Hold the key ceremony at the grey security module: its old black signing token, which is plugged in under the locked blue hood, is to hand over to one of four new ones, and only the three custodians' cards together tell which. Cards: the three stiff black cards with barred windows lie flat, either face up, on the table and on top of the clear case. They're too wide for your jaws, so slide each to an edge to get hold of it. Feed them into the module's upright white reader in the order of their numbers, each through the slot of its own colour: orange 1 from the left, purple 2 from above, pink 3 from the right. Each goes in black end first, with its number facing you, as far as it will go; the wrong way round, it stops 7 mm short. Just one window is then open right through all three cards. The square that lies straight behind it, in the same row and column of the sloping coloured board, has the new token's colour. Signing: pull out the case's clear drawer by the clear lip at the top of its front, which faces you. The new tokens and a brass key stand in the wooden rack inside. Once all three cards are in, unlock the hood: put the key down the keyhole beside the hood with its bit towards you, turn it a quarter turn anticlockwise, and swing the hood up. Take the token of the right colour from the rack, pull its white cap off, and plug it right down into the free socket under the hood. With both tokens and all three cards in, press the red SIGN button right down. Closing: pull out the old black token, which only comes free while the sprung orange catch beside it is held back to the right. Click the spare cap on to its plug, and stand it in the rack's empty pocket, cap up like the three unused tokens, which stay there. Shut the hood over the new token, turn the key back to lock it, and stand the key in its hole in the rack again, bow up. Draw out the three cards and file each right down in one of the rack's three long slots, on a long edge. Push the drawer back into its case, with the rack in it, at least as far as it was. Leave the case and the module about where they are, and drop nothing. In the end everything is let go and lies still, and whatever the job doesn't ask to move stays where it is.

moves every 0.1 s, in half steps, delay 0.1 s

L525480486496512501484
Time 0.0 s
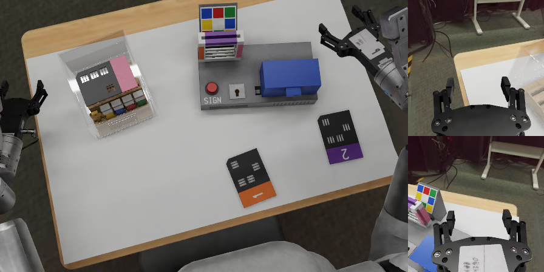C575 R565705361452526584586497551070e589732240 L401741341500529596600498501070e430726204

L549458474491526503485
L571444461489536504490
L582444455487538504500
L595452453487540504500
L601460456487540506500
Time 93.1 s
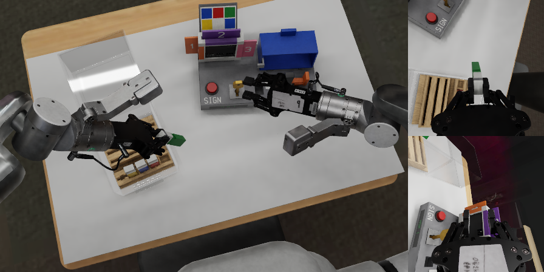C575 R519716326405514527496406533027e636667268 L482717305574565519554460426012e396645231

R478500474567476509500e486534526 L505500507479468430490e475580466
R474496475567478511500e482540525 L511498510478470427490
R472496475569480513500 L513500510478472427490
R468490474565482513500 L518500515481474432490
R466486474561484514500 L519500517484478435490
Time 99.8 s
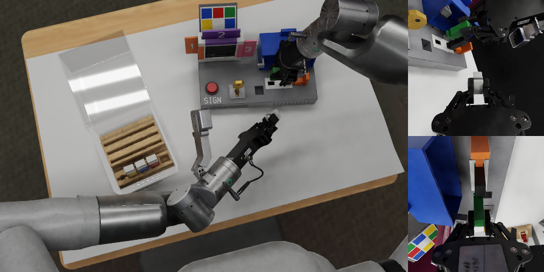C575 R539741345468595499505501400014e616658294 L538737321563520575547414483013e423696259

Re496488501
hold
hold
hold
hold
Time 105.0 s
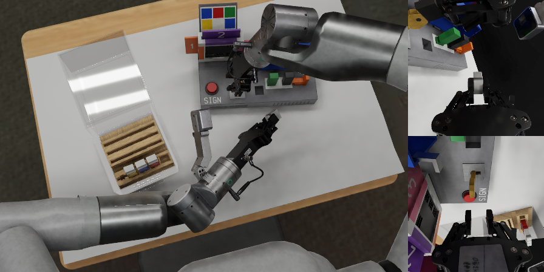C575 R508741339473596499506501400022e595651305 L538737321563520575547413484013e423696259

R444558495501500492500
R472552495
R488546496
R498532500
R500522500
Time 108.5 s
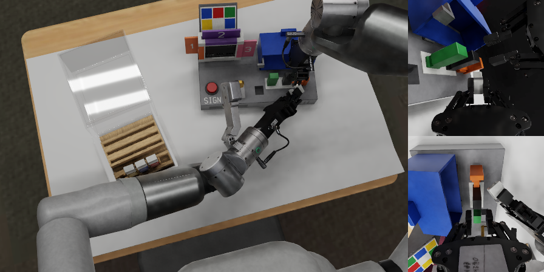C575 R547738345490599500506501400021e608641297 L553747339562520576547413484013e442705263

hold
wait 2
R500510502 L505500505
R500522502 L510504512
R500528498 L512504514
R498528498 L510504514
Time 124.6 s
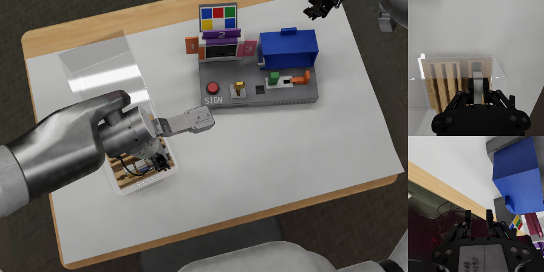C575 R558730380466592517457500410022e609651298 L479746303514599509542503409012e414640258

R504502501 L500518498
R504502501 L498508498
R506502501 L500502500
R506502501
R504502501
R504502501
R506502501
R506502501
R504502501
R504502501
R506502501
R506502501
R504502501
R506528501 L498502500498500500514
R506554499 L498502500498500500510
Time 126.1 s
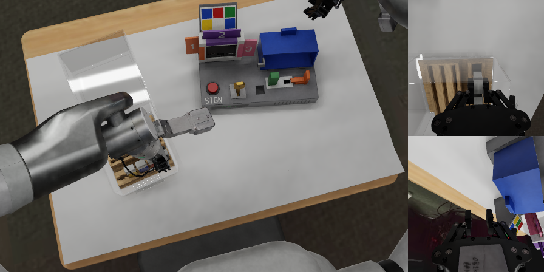C575 R558732381466592517457501410022e609652299 L479747303514599508542502409013e414640259

R507562497 L498492500500500500508
R502554498 L502482498
R503534494 L502460500
R502520488 L500444502e505454483
R504496478 L484438499505502493500e479456454
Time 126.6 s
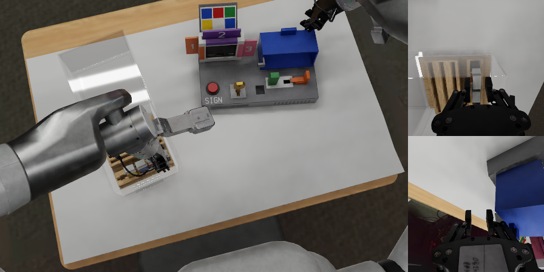C575 R558743379466593517457500410022e610655298 L479742302514599507542501409022e411638253

R505480470 L466440494511502486500
R507466461 L438448482517502472500
R508464455 L419454474523504461500
R507468448 L407472462522498455500e400590297
R507472446 L405482460520496451500e431624292
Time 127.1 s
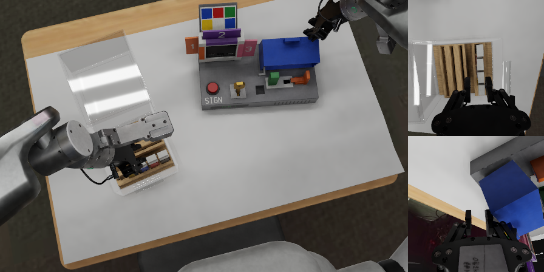C575 R559736369466593517457501410022e618653292 L463730298539590521538506408022e398641226

R507482442 L412508457519492446500
R508490440 L413526461519488446500
R508502439 L429550466516484450500
R506508438 L437564473516480454500
R507518442 L457572477513482460500
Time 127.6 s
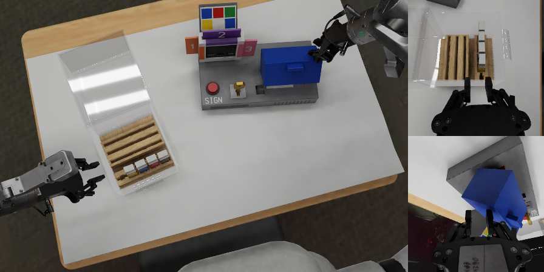C575 R560734354466592517457501410022e627654282 L445736290572557541547503412022e392661196

R507526446 L466574482512482465500
R507526459 L480566487510486473500e492516549
R505524468 L486562488508490479500e494530546
R505514485 L495536491504494487500
R505508493 L502520490
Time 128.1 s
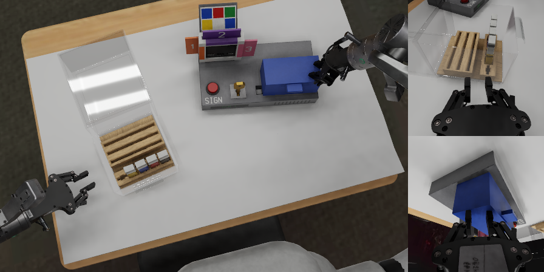C575 R561739346466592517457501410022e631656277 L440750288577535554558500418022e391664202

R504504499
R504504499
R504504501
R504502501
R504502501
R504502501
R504502501
R504502501
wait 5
R500486500
R500470500
R470466497500490498500
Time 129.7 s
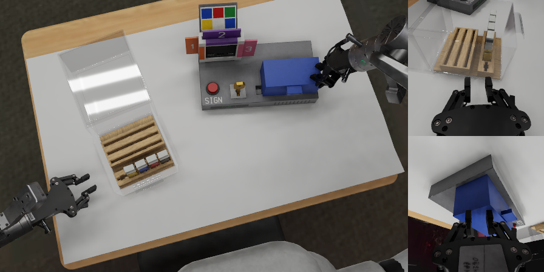C575 R562737345466593516456500410022e630655278 L440750288577534554558500418022e391665203

R440468496503480496500
R408482491501468496500
R392492488501464496500
R389498488500462498500
R389500486498462498500
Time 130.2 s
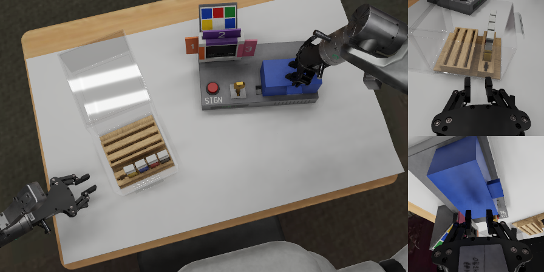C575 R541734343466594508480501402022e621651288 L440750288577534554558500418022e391665203

R396502489500464498500
R399500487500466500500
R421502489500474500500
R438500494500480500500
R468500497500488500500
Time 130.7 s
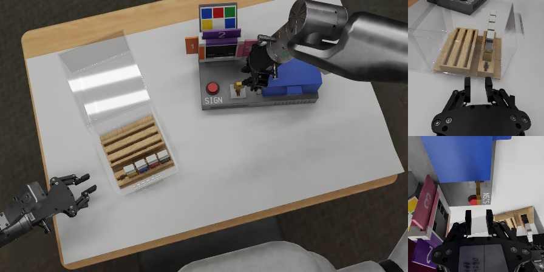C575 R519734340466594498506500400022e606648300 L440750288577534554558500418022e391665203

R488498498
hold
R496498499
R496498499
hold
R496498497
R496498497
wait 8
R500520500
R498540500
R500548498500502502500
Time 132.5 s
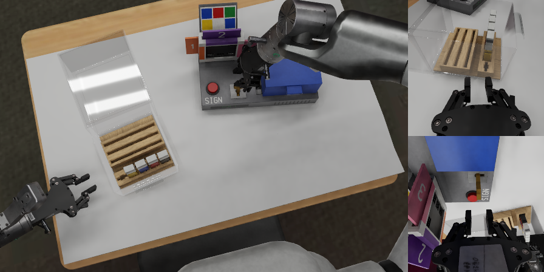C575 R518737340465594498508501400022e604649301 L440750288577534554558500418022e391665203

R504542499
R506536499
R506532501
R504522501
R504510501
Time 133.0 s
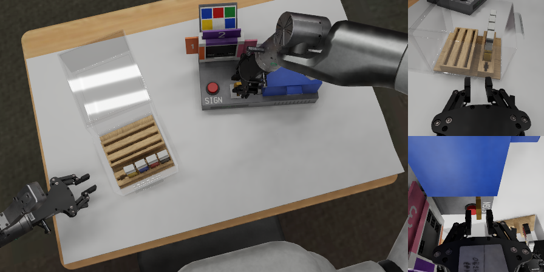C575 R518745340464593498507501400022e603653302 L440750288577534554558500418022e391665203

R504504503
R504502503
R504502501
R504504501
R504504501
R504502501
R504502501
R504504501
R504504501
R504502501
R504502501
R504504501498500498478
R504504501498500498478
R504502503500502500488
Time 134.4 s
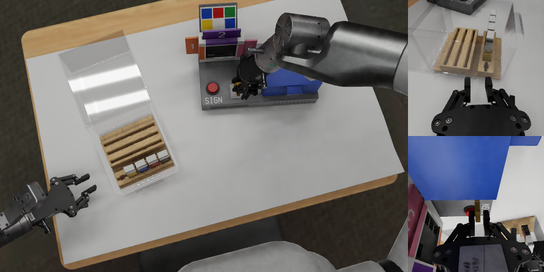C575 R518745340465594498508501400007e603653302 L440750288577534554558500418022e391665203

R504502503500502500493
R504502503500502500493
R504502501500500500493
hold
R504502501
R502500502500506498493
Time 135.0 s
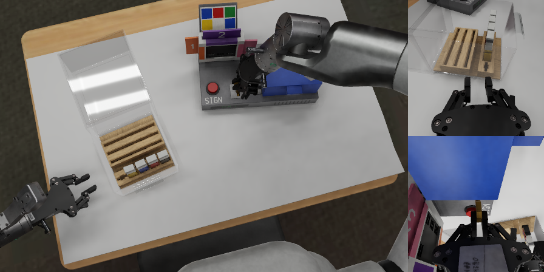C575 R518745340465593498507501400007e603654302 L440750288577534554558500418022e391665203

R500498502500510498493
R498498502500522498493
R500500502500532500493
R502500502500546500493
R502500502500558500493
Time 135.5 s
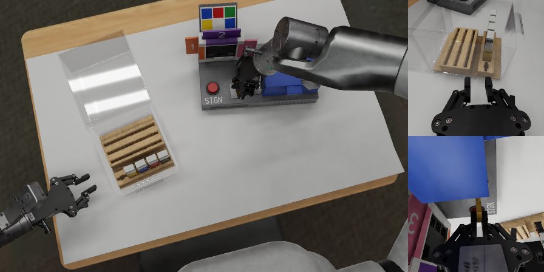C575 R517745341466594507482501402007e605657302 L440750288577534554558500418022e391665203

R502500502500562502493
R502500502500564502493
R502500502500564500493
R502500500500566500493e491504505
R504500501500568500493e484500510
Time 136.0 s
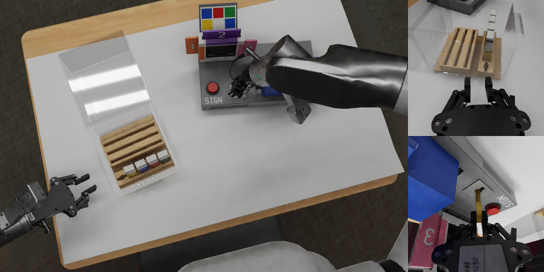C575 R518745342475594524431500428007e606665301 L440750288577534554558500418022e391665203

R504498503500564498493
R502500502500562500493
R502500500500562500493
R502500500500560500493
R502500502500558498493
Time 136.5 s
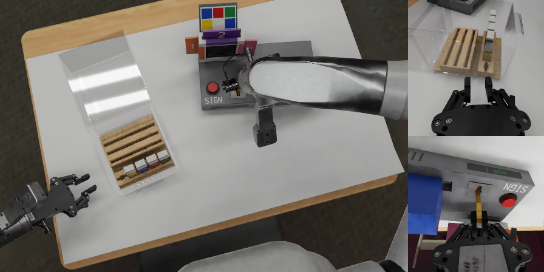C575 R519745342493594534402500479007e600665304 L440750288577534554558500418022e391665203

R500500502500546498493e463484516
R500500502500534500493e469474513
R501498504502516500493
hold
hold
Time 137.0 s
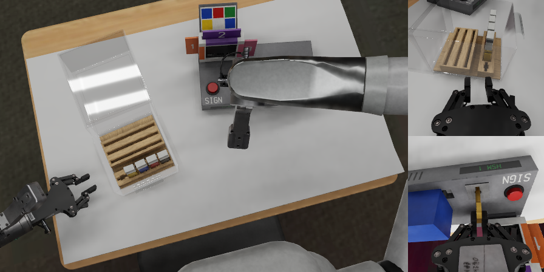C575 R520745342502594535400500505007e595663306 L440750288577534554558500418022e391665203

hold
R500498502498488500493
R498498502496476499493
R500492500498482500493
R502486500500492500493e498458500
R502474500e496446499
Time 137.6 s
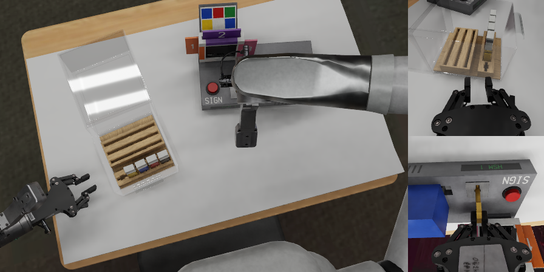C575 R519744342498594533400500493007e596661306 L440750288577534554558500418022e391665203

R502462502
R500458500
R500460498
R500474500e496466497
R500492500e494472499
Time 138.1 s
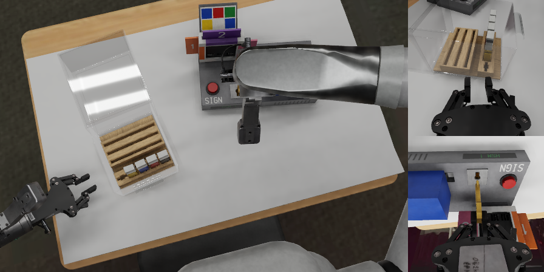C575 R519735342497594533400500493007e596653305 L440750288577534554558500418022e391665203

hold
hold
hold
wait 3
R493472495498496500493
R487446492498490502493
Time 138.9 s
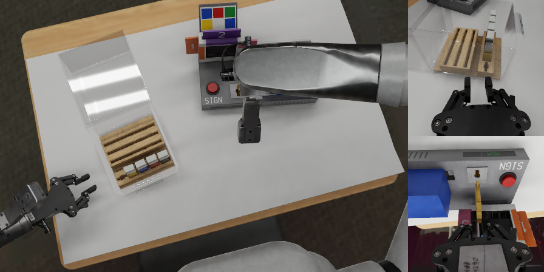C575 R519734341499595532400501492007e595649305 L440750288577534554558500418022e391665203

R446440473497460506493
R417454452493434507493e480460499
R399464435493422507493e465466504
R403466435495422503493
R398472430497422504493
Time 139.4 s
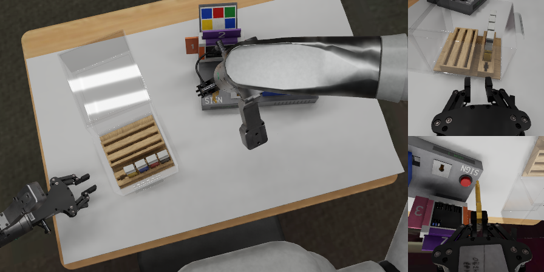C575 R500723328479596520420495440007e589644305 L440750288577534554558500418022e391665203

R396474428499422504493
R399482423499422504493
R399486424499424504493e426544520
R412492431500436502493
R423496437498446502493
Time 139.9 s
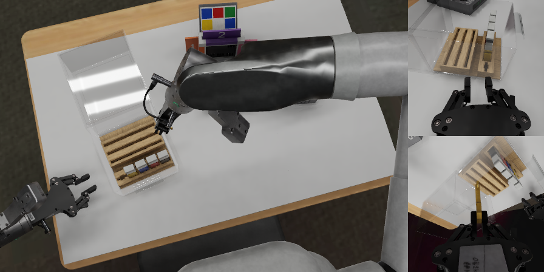C575 R475719310469595502477495403007e573647309 L440750288577534554558500418022e391665203

R432498444498450502493
R439498451498454502493e437474492
R444500456500454500493
R442502456502454500493
R439510451500454502493
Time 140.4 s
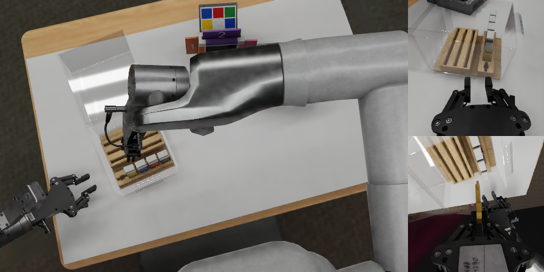C575 R459719296470594487521493403007e557647308 L440750288577534554558500418022e391665203

R441514454500452502493e419450464
R467532478500472498493e445472475
R491546505505494497493
R501532508
R500512500
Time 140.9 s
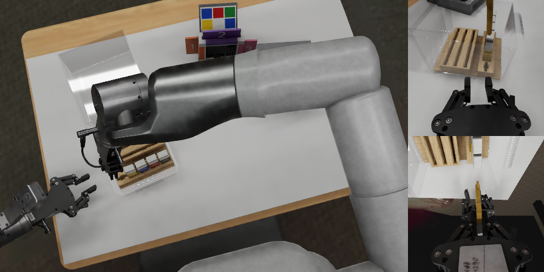C575 R452726290474594480541493409007e545643304 L440750288577534554558500418022e391665203

hold
hold
R500516502
R500532502500500502493
R502542500
R504544501
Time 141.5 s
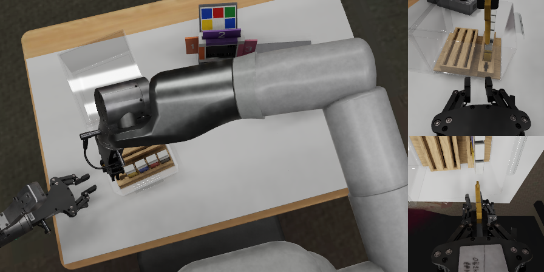C575 R452731290473594481542493409007e545647304 L440750288577534554558500418022e391665203

R502546500
R502546500
R502542500
R502540502
R500524500
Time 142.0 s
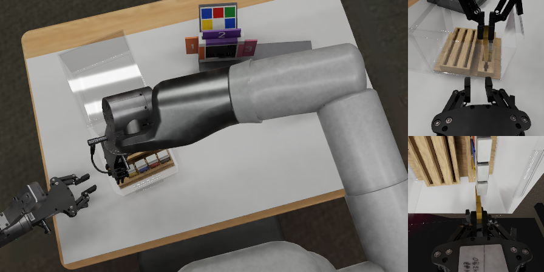C575 R452742290473594480542493409007e544652305 L440750288577534554558500418022e391665203

R500510500
hold
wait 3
R500506500
R500510500
R500516498
